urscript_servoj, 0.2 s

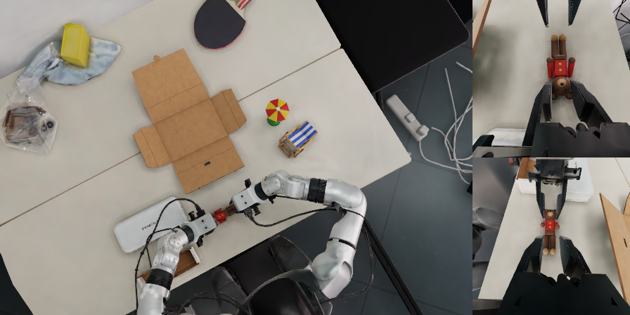R joints -61 -60 61 -8 48 20 40, 258 -24 62, 2 77 -64, 100 -4 -1, 23. L joints -69 62 -83 1 -45 6 -37, 257 53 21, -1 -70 -72, -100 2 -1, 27. Camera 223 -8 1354, 12 -7 -99, -50 -87 0
servoj([-1.0631, -1.0533, 1.0726, -0.1382, 0.8366, 0.3426, 0.6990]) # right
rq_move(183) # right
servoj([-1.2046, 1.0787, -1.4428, 0.0158, -0.7885, 0.1105, -0.6432]) # left
rq_move(172) # left

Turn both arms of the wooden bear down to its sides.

servoj([-1.0350, -1.0377, 1.0117, -0.1501, 0.8223, 0.3598, 0.7208]) # right
rq_move(181) # right
rq_move(205) # left
